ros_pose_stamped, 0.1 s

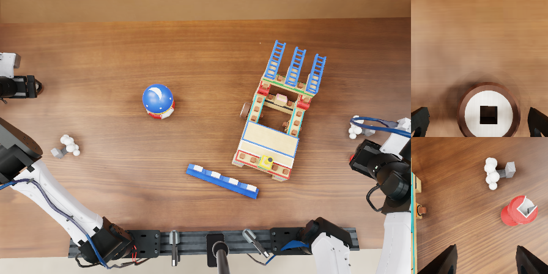R 202 -362 193, 51 -27 -82, -46 -89 1, 48. L 483 598 33, 51 -1 -86, -2 -100 -1, 76. Camera 61 29 780, 30 -1 -95, -2 -100 0
right_pose: {position: {x: 0.2016, y: -0.3615, z: 0.1932}, orientation: {x: 0.926, y: -0.225, z: 0.292, w: 0.077}}
right_gripper: {position: 0.0481}
left_pose: {position: {x: 0.4830, y: 0.5983, z: 0.0328}, orientation: {x: -0.964, y: 0.011, z: -0.266, w: 0.001}}
left_gripper: {position: 0.0756}

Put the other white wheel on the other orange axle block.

right_pose: {position: {x: 0.2016, y: -0.3615, z: 0.1932}, orientation: {x: 0.927, y: -0.224, z: 0.291, w: 0.077}}
right_gripper: {position: 0.0478}
left_pose: {position: {x: 0.4816, y: 0.5902, z: 0.0118}, orientation: {x: -0.968, y: 0.013, z: -0.252, w: -0.010}}
left_gripper: {position: 0.0765}
